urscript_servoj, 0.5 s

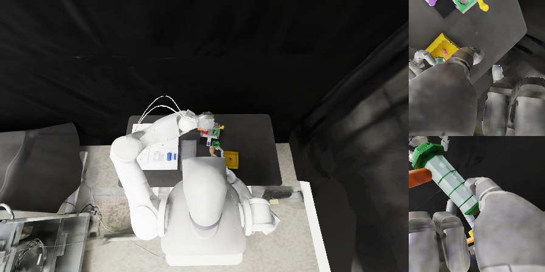R joints 2 -29 53 99 45 24 -12, 383 -83 229, 73 -8 68, -24 -96 15, 27, tips -40 -78 197, -39 -114 197, -19 -77 100, 0 -79 94, 19 -84 81. L joints 122 -27 -31 88 -123 -22 17, 493 -54 345, 45 -30 -84, 2 -94 34, 25, tips -42 81 195, -40 113 196, -17 76 101, 2 78 95, 22 81 85. Camera 48 -4 1268, 37 0 -93, -1 -100 -1
servoj([0.0383, -0.4982, 0.9249, 1.7287, 0.7828, 0.4169, -0.2056]) # right
rq_move(183) # right
set_thumb([-0.040, -0.078, 0.197]) # right
set_index([-0.039, -0.114, 0.197]) # right
set_middle([-0.019, -0.077, 0.100]) # right
set_ring([0.000, -0.079, 0.094]) # right
set_little([0.019, -0.084, 0.081]) # right
servoj([2.1272, -0.4674, -0.5474, 1.5360, -2.1520, -0.3813, 0.2933]) # left
rq_move(188) # left
set_thumb([-0.042, 0.081, 0.195]) # left
set_index([-0.040, 0.113, 0.196]) # left
set_middle([-0.017, 0.076, 0.101]) # left
set_ring([0.002, 0.078, 0.095]) # left
set_little([0.022, 0.081, 0.085]) # left

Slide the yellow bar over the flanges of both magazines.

rq_move(255) # right
set_index([-0.039, -0.113, 0.197]) # right
servoj([1.7187, -0.2653, -0.1625, 1.0738, -2.1263, 0.0946, 0.0872]) # left
rq_move(180) # left
set_thumb([-0.042, 0.082, 0.195]) # left
set_index([-0.040, 0.112, 0.196]) # left
